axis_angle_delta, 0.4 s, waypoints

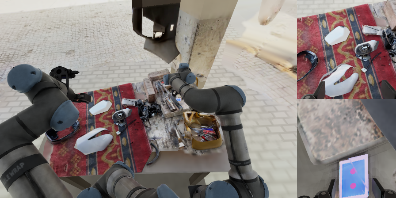R 744 -269 18, -26 3 -97, 15 99 -1, 59. L 374 335 474, 46 -1 -89, -1 -100 1, 87. Camera -73 33 1000, 65 -3 -76, -5 -100 0

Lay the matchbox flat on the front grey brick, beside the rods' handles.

right position: -0.1 0.0 -0.3; gripper: 4.5
left gripper: 8.8
